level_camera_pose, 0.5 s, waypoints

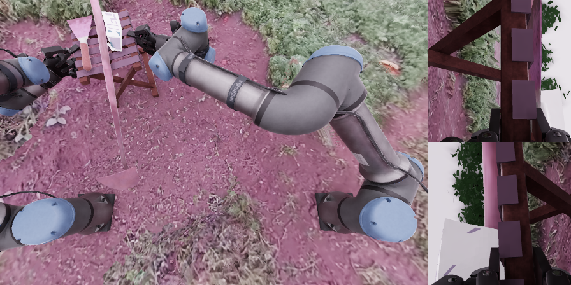R -309 535 566, -94 1 33, 1 100 0, 27. L -504 538 503, 67 0 74, 0 -100 0, 27. Camera 750, 0 96 27, 100 0 0
R423634391406501533501600500027 L374634376567500574500400500027

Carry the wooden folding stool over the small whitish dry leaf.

R423635392406501534501600500000 L374635376567500574501400500000
